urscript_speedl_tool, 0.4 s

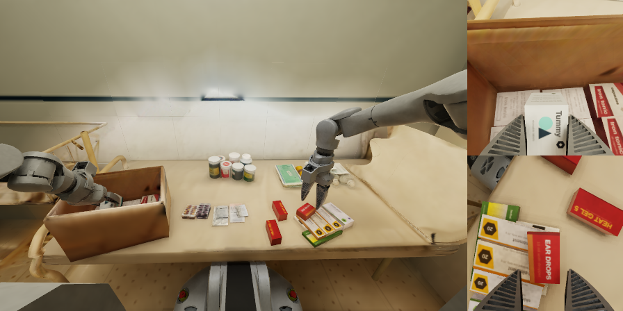R 337 517 570, 0 100 0, -58 0 81, 59. L -509 490 537, -12 81 57, 98 0 21, 56. Base. Camera 604, 0 45 89, 100 0 0

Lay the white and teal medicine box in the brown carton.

speedl(in_tool([0.004, 0.008, 0.028, -0.02, 0.01, 0.01]), a=5) # right
rq_move(134) # right
speedl(in_tool([0.000, 0.000, 0.000, 0.00, 0.00, 0.00]), a=5) # left
rq_move(95) # left
set_base([0.000, 0.000, 0.000])
